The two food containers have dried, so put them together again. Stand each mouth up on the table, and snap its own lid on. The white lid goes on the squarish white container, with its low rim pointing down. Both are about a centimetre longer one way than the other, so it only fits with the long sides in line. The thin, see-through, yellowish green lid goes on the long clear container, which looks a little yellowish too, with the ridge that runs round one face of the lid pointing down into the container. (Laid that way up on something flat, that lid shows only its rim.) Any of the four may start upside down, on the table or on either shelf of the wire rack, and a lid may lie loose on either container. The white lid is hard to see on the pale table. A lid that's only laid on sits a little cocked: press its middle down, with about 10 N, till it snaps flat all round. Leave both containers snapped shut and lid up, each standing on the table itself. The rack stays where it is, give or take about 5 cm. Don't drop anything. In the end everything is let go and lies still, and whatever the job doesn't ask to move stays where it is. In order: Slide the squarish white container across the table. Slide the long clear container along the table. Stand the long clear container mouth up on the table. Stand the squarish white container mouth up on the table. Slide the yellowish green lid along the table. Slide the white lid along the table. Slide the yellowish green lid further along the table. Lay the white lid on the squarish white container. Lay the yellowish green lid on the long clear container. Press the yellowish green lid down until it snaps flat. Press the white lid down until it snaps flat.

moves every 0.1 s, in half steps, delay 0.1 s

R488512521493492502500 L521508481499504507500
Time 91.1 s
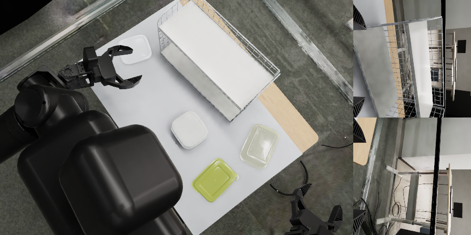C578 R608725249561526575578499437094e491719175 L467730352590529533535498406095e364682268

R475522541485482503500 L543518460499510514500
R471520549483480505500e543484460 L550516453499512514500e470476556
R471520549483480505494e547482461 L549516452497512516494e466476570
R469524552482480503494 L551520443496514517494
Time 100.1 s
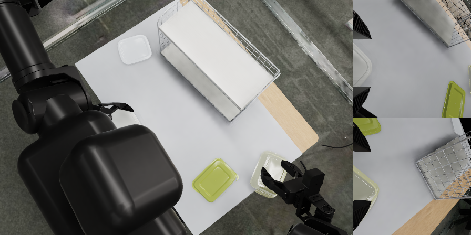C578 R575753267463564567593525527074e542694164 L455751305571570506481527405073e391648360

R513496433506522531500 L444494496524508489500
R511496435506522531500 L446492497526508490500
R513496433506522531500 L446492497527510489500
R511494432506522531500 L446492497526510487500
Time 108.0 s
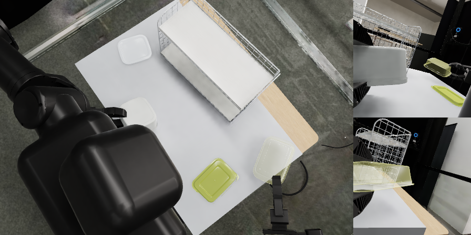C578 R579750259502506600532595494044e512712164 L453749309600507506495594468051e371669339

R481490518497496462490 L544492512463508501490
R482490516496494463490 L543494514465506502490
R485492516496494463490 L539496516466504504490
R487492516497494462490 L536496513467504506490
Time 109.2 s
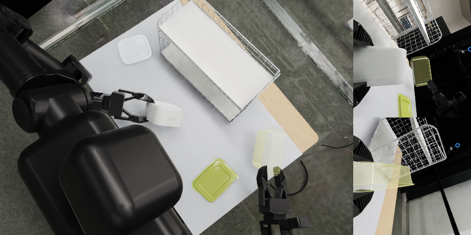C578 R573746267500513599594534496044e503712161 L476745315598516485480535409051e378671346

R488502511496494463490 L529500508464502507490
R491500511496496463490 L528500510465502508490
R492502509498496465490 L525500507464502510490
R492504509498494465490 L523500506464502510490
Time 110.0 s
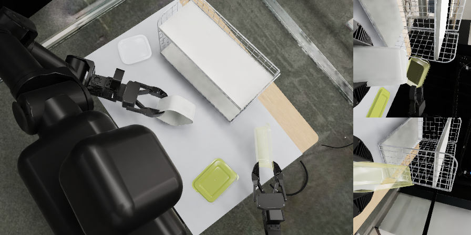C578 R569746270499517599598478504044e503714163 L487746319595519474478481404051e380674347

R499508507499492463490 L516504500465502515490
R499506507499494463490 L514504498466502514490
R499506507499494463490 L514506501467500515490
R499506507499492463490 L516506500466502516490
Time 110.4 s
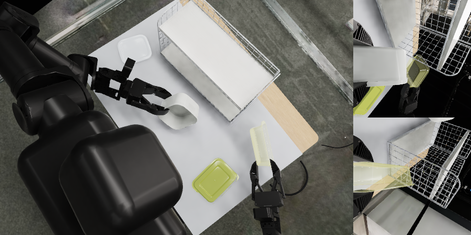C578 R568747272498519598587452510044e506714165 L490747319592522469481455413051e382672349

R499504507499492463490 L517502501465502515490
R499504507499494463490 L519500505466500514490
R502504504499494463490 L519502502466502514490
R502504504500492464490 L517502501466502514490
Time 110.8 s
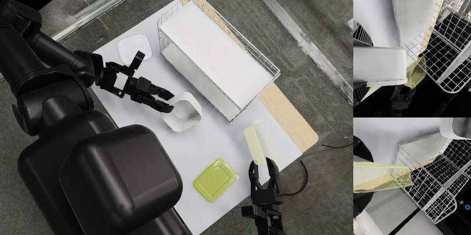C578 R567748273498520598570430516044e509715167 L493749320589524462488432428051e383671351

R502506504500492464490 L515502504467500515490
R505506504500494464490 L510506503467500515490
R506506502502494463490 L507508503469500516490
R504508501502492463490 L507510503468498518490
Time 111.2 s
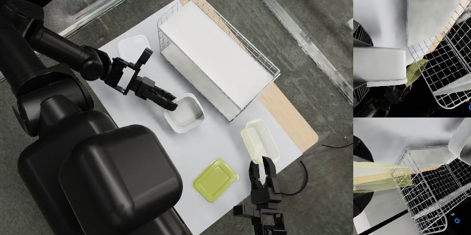C578 R566750274498521598547414520044e511715169 L496750320586524456497415447051e385672351

R504506501502492463490 L507508503468500518490
R504506501502492463490 L505508504468500518490
R503504503503492464490 L507508508469498516490
R502502504502492463490 L506510505469498516490e504532488
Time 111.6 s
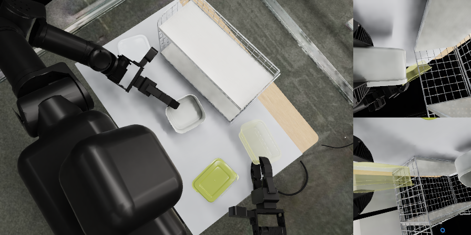C578 R566753274498521598521405521044e513715170 L496753320583525450510405469051e386675351

R502508504501492470490 L506516505473498514490e506538487
R502514501502494478490 L505518507480498509490
R500512500500496487490 L502514504488500506490
R500510500 L502512501
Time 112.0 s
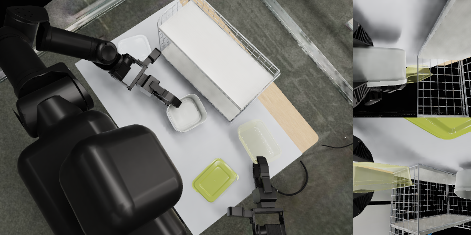C578 R567756274498521598501402521044e514715170 L497756320581524446519403485051e388681349

R502510501 L500512500
R502514501 L500514497
R502514501 L497516497
R503514500 L498516499
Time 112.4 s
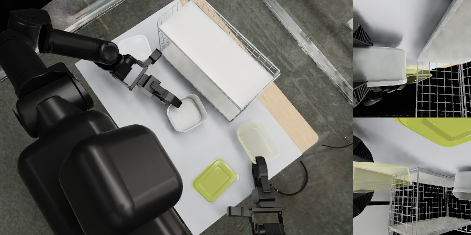C578 R566758274497521598499402521044e515715170 L497759321581524446519403486051e389683348

R503512500 L498514499
R503506500 L500506497
L498502496
L498500496
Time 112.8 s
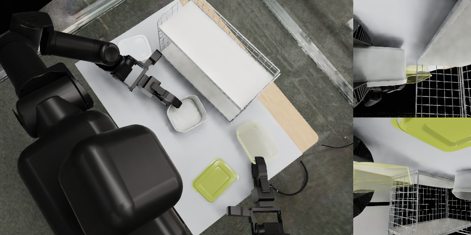C578 R567760274497521598499402521044e515715171 L497761321581524446519403487051e389685348

L498500496
L498500496
L498500496
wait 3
R499504507484500500514 L507502495510500513514
R499508514469500501507 L513506490517498527508
R496498520467500499517 L519504489520500529519
R495498522467500496513 L520504488520502529514
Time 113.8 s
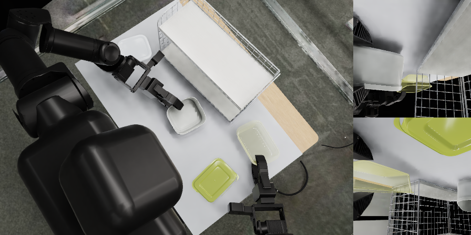C578 R567762275497534594500406534051e515715171 L498762319578535449530406481059e389682349

R498502524467498496521 L523504490521500528521
R497504526467498499515 L525508492521500528515
R497500503478500498512 L499502504513502516510
R497498482490498500507 L475496521
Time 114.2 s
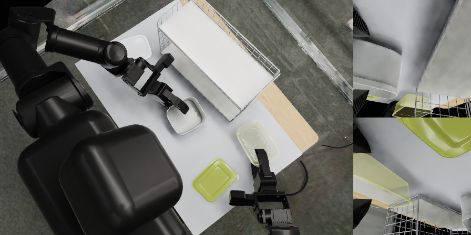C578 R567765278498558581499419558070e516716175 L501765317567560456550420468080e390682350

R498500458 L456498536503496503500
R501498447 L453494539502494504500
R492488443493506499491 L451488542502486510491
R484476443487510500491 L451482551504478514491
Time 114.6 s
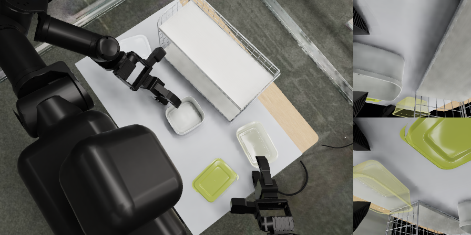C578 R567764270498563578499422563076e515714169 L493763324566563459554422468084e388669354

R481474454489506501493 L456482539504482511493
R461488469486506502477 L458494543504484511483
R440498482484510500479 L456502552503484513485
R419498492486510502484 L458504561503482513489
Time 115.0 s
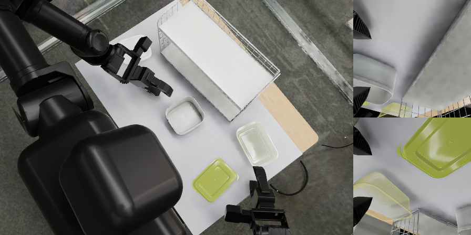C578 R562762261503571570504429571059e507712162 L485760334566568470564427475069e391651359

R451496494492504501494 L476504537502490507500
R453496495493504502478 L476502537502490507485e522464508
R439500489486510502479 L466500555502484510486e527452509
R421500490485510503484 L459502564506482512489
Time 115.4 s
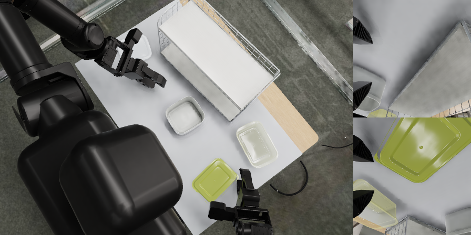C578 R553762260506576565508435576044e496713161 L480761342565572476569430481059e394643361

R448496497493504502494 L474504538504488508500
R451498497493504502479 L476502540503490505485
R439500489486510502480 L466500555504484508486
R421498493486510502486e439476484 L459502570506480512490
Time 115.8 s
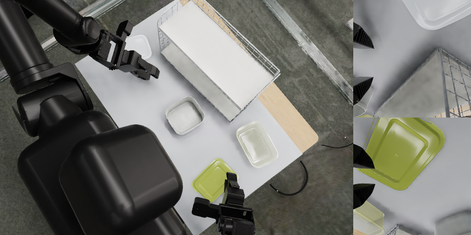C578 R540763257509583555514444582019e484711160 L472761352563577485576436488041e397636361

R450496498493504502500e478478477 L476500542502488507500
R467510499497500503500 L476500542502490507485
R480526496497502500500 L466500555502484510485
R474536497496502502500 L459500570506482512489
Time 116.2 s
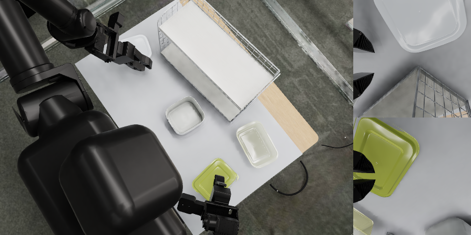C578 R531764256511586550517449584010e477708157 L466761362559580493580441496028e399632361

R483522499e507492485 L475500541503490505500
R492506501e519492479 L477500541503490505487
R494500501 L471500546502486510487
R496498502 L470498550504486508491e486494492
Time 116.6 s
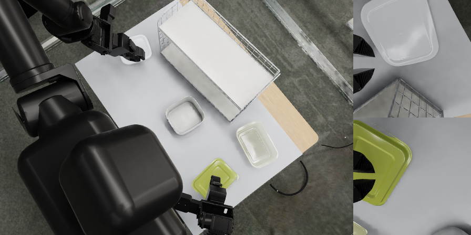C578 R529769256511587548519450585010e477707156 L461762370556583498583444503018e399629360

R497496500 L476498540502490507500e479500491
R497496500 L483500530502492504500
L492506522503494503500
Re513496490 L493516515
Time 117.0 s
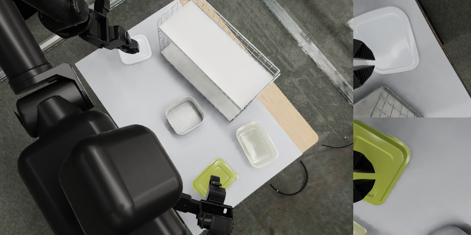C578 R529768256511587549519450585010e478707155 L456762378551586504585449509008e397629359

Re513496490 L494516511
L496514512502498501500e483520496
L495512509e481520495
L497510510500498500500
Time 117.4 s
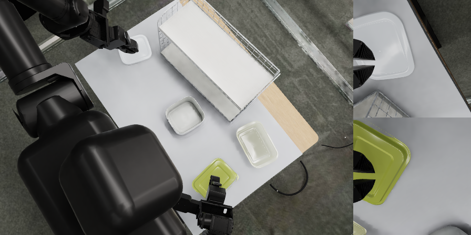C578 R529768256511587549518450585010e479706154 L455765380550586506586449510008e395632359

L496512512500498503500
L498510509
L501502506
L499500504
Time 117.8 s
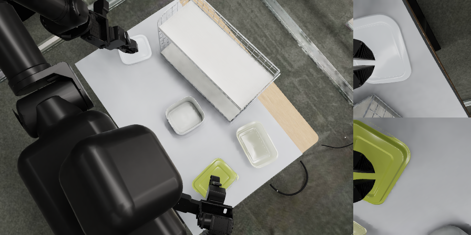C578 R529768256511587549519450585010e479706154 L454767381550587506586450511008e393635359

L499500504
L499498504
L499498504
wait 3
R500506500
R500512500
R501516498
R501516498
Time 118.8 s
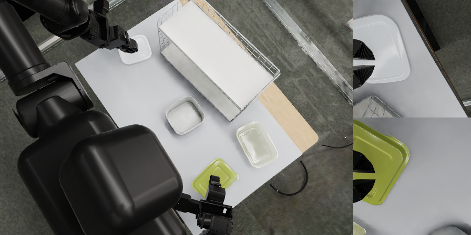C578 R529769256511586549519450584010e479706154 L454767381549587506586450511008e393635359

R503516500
R500514500
R501518498
R500500500500500500500
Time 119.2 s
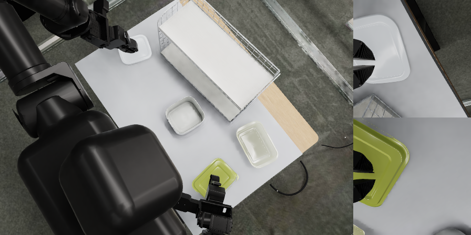C578 R529771256511586550518449584009e479707155 L454767381549587506586450511008e393635359

R500500500
hold
hold
R503506500
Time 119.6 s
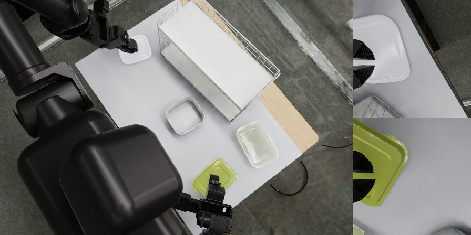C578 R529771257511586550518449584009e479707155 L454767381549587506586450511008e393635359

R503508500
R504508495
R506508489
R514508476
R523508462
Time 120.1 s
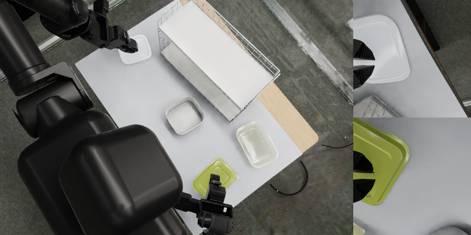C578 R530771257511585551518448583009e480706154 L454767381549587506586450511008e393635359

R527508457
R527508457
R528508456
R528508456e521476471
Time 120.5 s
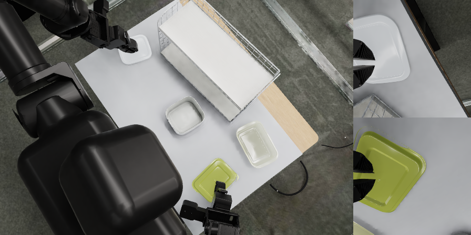C578 R534771251511585551518448583009e482704151 L454767381549587506586450511008e393635359

R517508470e513482480
R514508473
R515508471
R518508468
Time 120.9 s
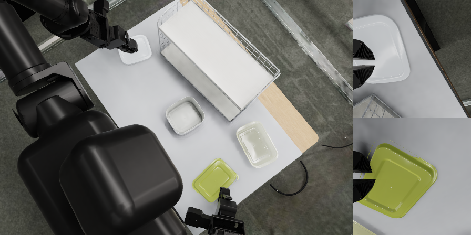C578 R538771245511585551518448583009e485701147 L454767381549587506586450511008e393635359

R510508478
R508508481
R509508479
R512508479
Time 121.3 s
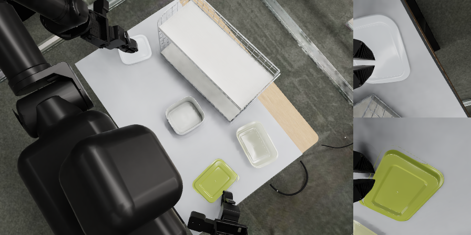C578 R540771242511585551518448583009e486699145 L454767381549587506586450511008e393635359

R512508479
R510508478
R508504483
R504504488
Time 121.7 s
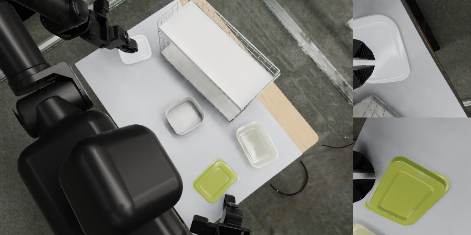C578 R542771239511586550518448584009e487698144 L454767381549587506586450511008e393635359

R502504494
R501504496
R501504496
R501504496
R501504496
R501504496
R501504496
R497484500494490498505 L520498478502492491500
R493462502485480496505 L539494455504486485500
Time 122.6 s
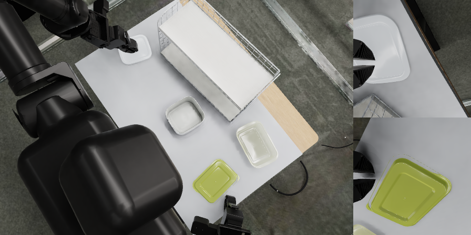C578 R542771238510586549517450585009e489697143 L455767382550586508585449511008e393635359

R497458510489482494500 L535498444499488489500
R494472521489480494508 L537496445499488489500
R484484523484474495507 L544494445501486483500
R490486525489480494505 L535496444498490486500
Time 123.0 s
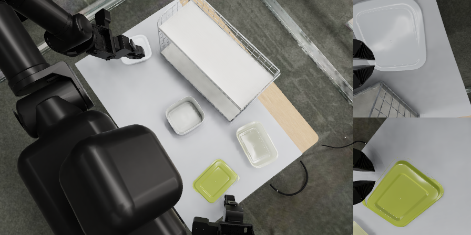C578 R540766239506591540503460591016e496697143 L463765373557581516579441518008e392638359

R486492527488478493507 L521508461499492492500
R481496531481470492506 L521516474499492492500e482546493
R478494536481466492510 L511528483498496496500e484546495
R480496538481466492507 L500530500
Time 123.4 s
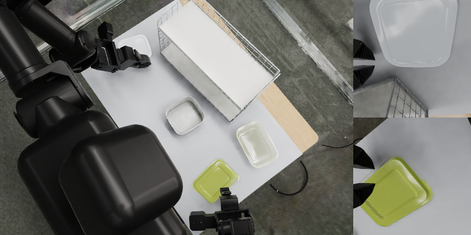C578 R537765244504596529484472595024e507701149 L468767367561577519574436522008e389645358

R480498535479468494510 L491520518
R478498536479468494507 L488508521
R478498536479466494510 L485502529498494499500
R480498538479466494507e566514571 L484500536500490500500
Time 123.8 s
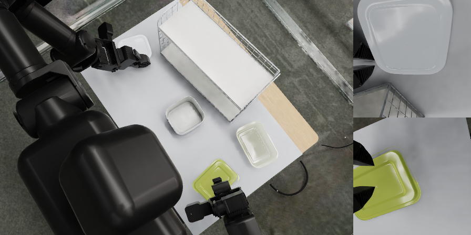C578 R533765248504599515464488593033e517707159 L466771369561577519574436522008e389648358

R480498538481468492509e568506572 L482500535500492500500
R481500533479468491507 L482500532498492499500
R478500534479468494510 L479502532500490500500
R483500530482472493507e599458572 L483502527500492500500
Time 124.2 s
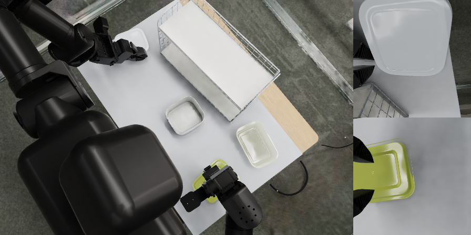C578 R527765256507600498441506581043e531709175 L462770378560577523571436527008e389646358

R496500517486480492505e577460554 L488500518500494500500
R496508512493488497500 L490500515
R492512509 L493502512500496500500
R492512509 L494502511e489504494
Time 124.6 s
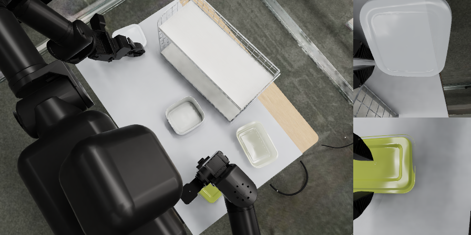C578 R526766259511599491433514572049e543704185 L460770381559577526571436529008e389645358

R492510509e526480516 L494500508498496499500e489504494
R492512509500498500500e532474518 L495500506
R498508506 L497500507498496499500
R495508506498496499500 L495502506
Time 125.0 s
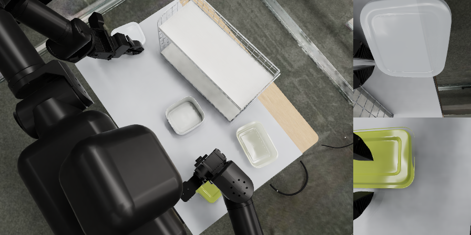C578 R524769260511599491432514572049e546702188 L459770384558576527570436532008e388646357

R495504506
R499500504e512490507
Re512488504
hold
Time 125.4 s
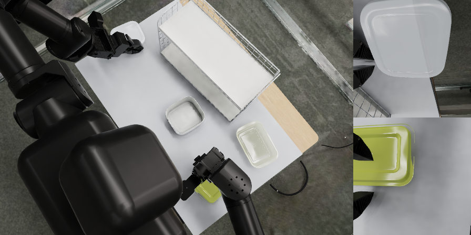C578 R524770261511599490431515571049e547701190 L459770385558576528569436532008e387646357

hold
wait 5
R497504497497502500500
R495514496
R497518497
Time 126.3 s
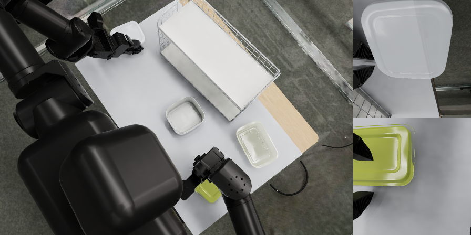C578 R524770261511599490431515571049e548701190 L459771384558576527569436532008e387646357

R498516496e518484509
R500512497e522478510
R508508493
R506506492
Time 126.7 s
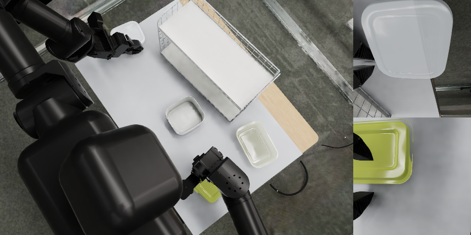C578 R523772261511599490431515571050e550698191 L459771384558576527569436532008e387646357

R508502491
R510498488e520478501
R512498489e523472500
R513502490
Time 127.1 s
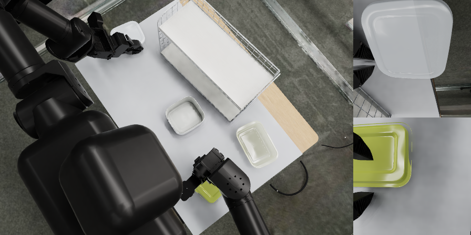C578 R524772260511599489432515571050e552696191 L459771384558576527569436532008e387646357

R510506490
R515508484
R522508476
R528504469e518472481
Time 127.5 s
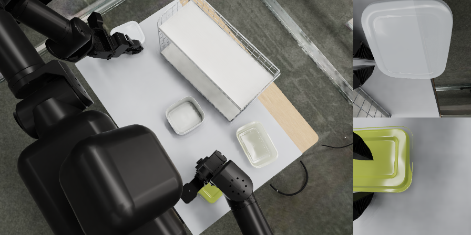C578 R525772259510599490431514571051e554694190 L459771384558576527569436532008e387646357

R532500464e519466479
R533496462
R528496469
R526500474
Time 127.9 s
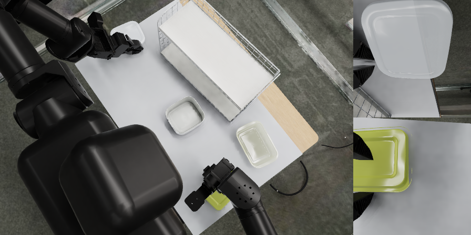C578 R531772252511599489432516571051e556688185 L459771384558576527569436532008e387646357

R527504476
R527508476
R526506477
R523504478
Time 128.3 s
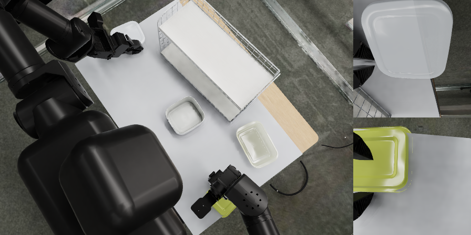C578 R536772248510599490431514571051e557685180 L459771384558576527569436532008e387646357

R517500483
R514496486
R513498487
R512502489
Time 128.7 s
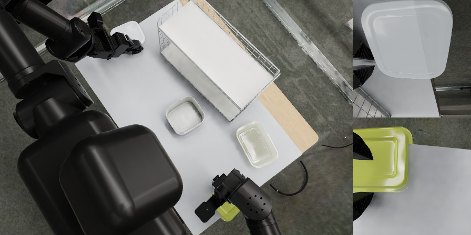C578 R539772244511599489431516571051e557683177 L459771384558576527569436532008e387646357

R512506492
R514508488
R513508490
R513508490
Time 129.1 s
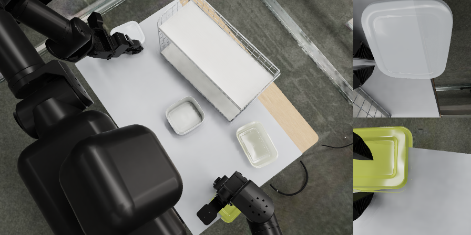C578 R539772244510599490431514571051e557682176 L459771384558576527569436532008e387646357

R510504490
R510500490
R509496492
R500500500500500500500
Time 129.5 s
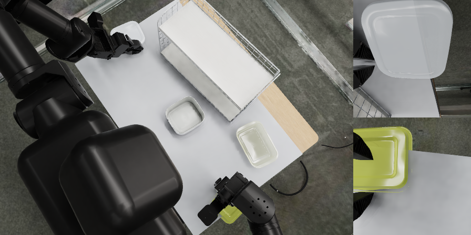C578 R541772243511599490431515571051e557681175 L459771384558576527569436532008e387646357

R500500500
hold
hold
hold
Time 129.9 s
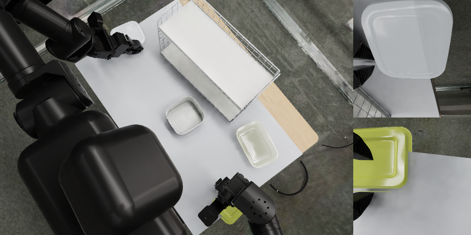C578 R541772242511599490431515571051e557681174 L459771384558576527569436532008e387645357

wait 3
R497478503513506503500 L501490498
R495458506528512507500 L503480497501502498500
R498466490534514509500 L504476498503504497500
R496482476534514509500 L503478497501504496500
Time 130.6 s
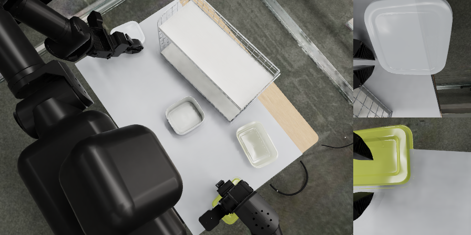C578 R540767243507600503435502576051e555675166 L459768384559576527569435532008e388644357

R496492463531516509494 L490482502502504494500
R496494461532516511494 L478486508502506494500
R498496458532516511493 L466490514502506494505
R494496457532516511495 L462492518502506494505e488492490
